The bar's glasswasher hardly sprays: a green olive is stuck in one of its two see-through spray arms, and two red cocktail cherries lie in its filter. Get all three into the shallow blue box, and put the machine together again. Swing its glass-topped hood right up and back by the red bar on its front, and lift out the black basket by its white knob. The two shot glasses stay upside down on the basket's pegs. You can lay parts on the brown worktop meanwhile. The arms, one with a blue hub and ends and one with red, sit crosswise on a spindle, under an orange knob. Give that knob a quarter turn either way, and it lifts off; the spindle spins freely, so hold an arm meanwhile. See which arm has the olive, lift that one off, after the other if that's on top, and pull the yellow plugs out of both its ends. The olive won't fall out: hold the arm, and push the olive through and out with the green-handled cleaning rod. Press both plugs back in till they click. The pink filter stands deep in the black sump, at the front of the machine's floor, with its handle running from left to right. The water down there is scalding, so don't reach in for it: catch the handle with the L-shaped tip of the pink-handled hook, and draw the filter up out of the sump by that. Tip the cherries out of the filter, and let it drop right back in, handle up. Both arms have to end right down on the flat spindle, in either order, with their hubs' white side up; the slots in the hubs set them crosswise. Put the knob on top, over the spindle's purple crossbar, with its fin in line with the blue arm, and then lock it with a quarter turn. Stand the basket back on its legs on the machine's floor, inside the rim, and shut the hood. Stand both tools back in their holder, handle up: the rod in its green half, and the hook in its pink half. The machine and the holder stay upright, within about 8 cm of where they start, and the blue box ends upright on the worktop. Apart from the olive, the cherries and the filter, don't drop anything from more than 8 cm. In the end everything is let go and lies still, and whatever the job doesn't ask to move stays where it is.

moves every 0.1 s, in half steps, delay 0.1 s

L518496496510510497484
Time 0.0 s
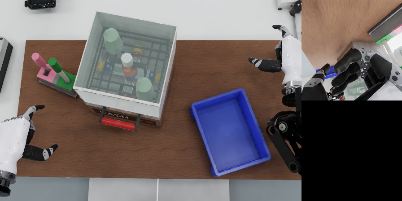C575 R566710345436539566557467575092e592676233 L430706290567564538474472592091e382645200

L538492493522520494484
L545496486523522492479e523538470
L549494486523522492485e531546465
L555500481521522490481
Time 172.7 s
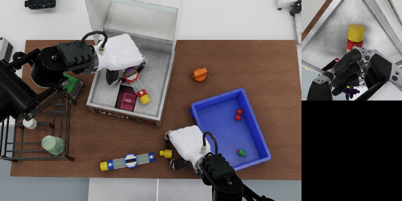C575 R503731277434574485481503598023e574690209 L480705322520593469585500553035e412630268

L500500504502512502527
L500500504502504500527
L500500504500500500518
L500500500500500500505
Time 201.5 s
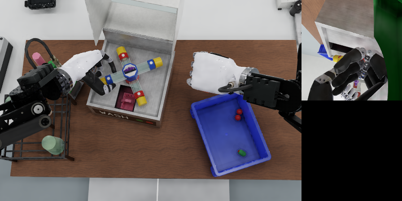C575 R525695313497600499403498524035e597622257 L470700319576563486503519598025e395640253

R421442487502504502490
R425458497502502504490
R432468502
R458480502
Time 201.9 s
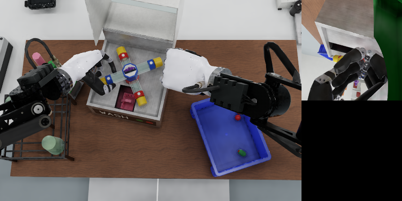C575 R510684311497600500404497529035e590618261 L470700319576563486503519598025e395640253

R457490510500502504490
R443494519498504504490
R427492518499500506490
R455494512
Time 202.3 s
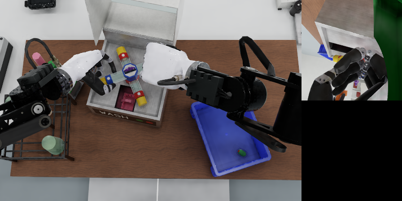C575 R499682313494600500405495530035e582618266 L470700319576563486503519598025e395640253

R459502514
R452506520500502502490
R447506519498500504490
R461504515
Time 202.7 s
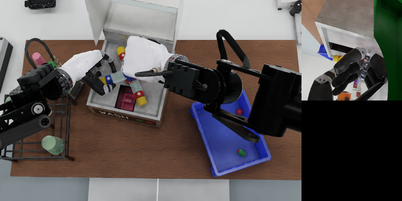C575 R489683317492600500405493530035e573620269 L470700319576563486503519598025e395640253

R471506513
R475508512
R479508510500500502490
R485508507
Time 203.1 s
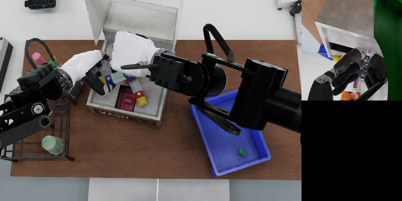C575 R484684320491600499405492530035e567622271 L470700319576563486503519598025e395640253

R487506507
R489506507
R492504505
R494506505
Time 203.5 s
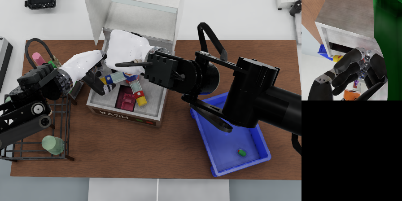C575 R481685321491600499405491530035e564623271 L470700319576563486503519598025e395640253

R493508507
R494506505
R498502502
R498500500
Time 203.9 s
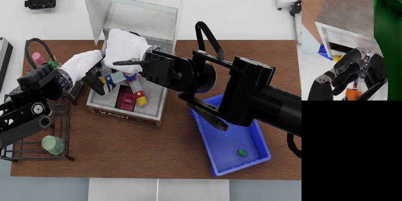C575 R480686322491600499405491530035e563624272 L470700319576563486503519598025e395640253

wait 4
R502504500500496502490
R502506500500492502490
R506508503
R504506504
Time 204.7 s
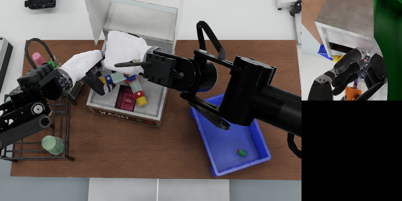C575 R480687322490599499404490527035e563624272 L470700319576563486503519598025e395640253

R504506502
R502506502
R502506502
R500506502
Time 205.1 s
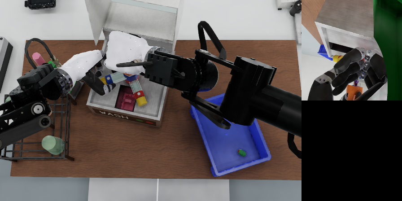C575 R480688322490599499404491527035e563625272 L470700319576563486503519598025e395640253

R500506500
R500506500
R500506500
R500506500
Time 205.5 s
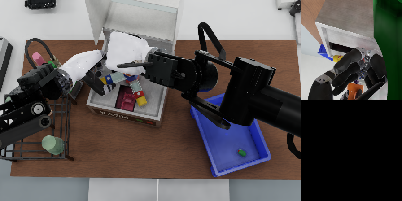C575 R480690322490599499404491527035e563626272 L470700319576563486503519598025e395640253

R500506500
R500508500
R500508500
R500508500
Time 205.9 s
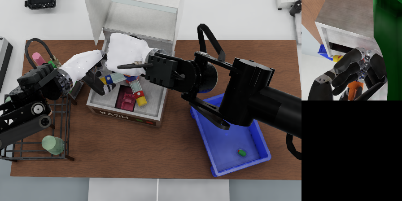C575 R480691322490599499404491527035e563626272 L470700319576563486503519598025e395640253

R500506500
hold
hold
hold
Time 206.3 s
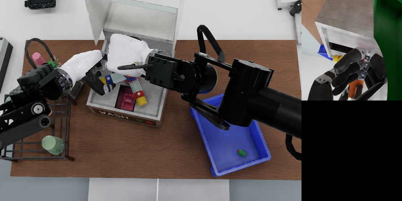C575 R480692322490599499404490527035e563627272 L470700319576563486503519598025e395640253

R500502500
R500506500
R500504500500510500490 L502500500500498500490
R500502500500522498490 L502500500500496500490
R500500498500528498490 L502500498500494500490e501486506
R500500498500528500490 L502500498500492500490e501482508
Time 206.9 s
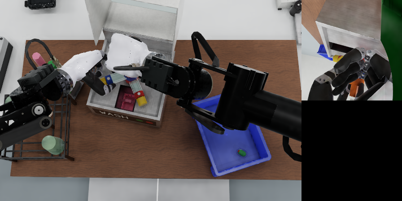C575 R480692323490600500408491537035e562628272 L470700319576563487501519598025e395640253

R500500498500530500490 L502498498500494500490
R500500498500532500490 L502498498500494500490
R500500498500532500490 L502498498500494500490
R500500498500530500490 L502500498500494500490
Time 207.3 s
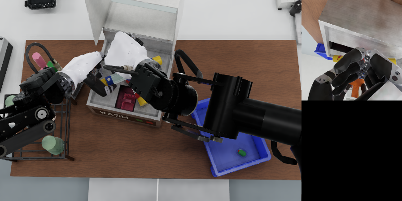C575 R480692323490600502419491558035e558631272 L470700318577564491496519598025e395638254

R500500498500528500490 L502500498500494498490e503482508
R500500498500526500490 L504500498500494498490e503476512
R500500498500514500526 L502496500
R498500500498502500526
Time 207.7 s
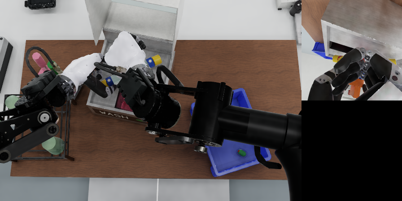C575 R480692322491599505431490572035e554635272 L470700318577563494492519598025e396636255

R500500500498500500521
R500498500500500500507
hold
hold
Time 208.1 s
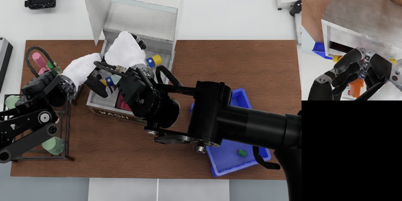C575 R480693322491600504432491572052e554635272 L470700318577563494492519598025e396635255

hold
R500488498500496500500
R500480500500492500500
R502476504500494502500
R502480504500496502500 Le505482508
R502488502 Le505476510
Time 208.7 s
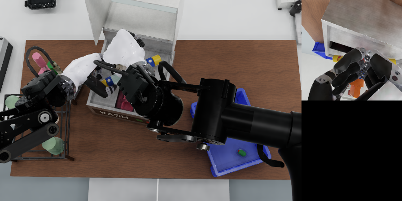C575 R480689322490599503429491569052e555633272 L470700318577563494492519598025e396635255

R502492502502486500500 L502496502
R502490502500474502500
R506492503500480502500
R507494505500478502500
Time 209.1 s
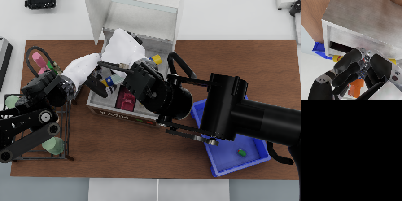C575 R479687322489599502421490560052e559630272 L470700318577563494492519598025e396632256

R502496502498468504500 Le505480510
R509496507498466504500 Le507476511
R511498507498466504500
R509498507498468502500
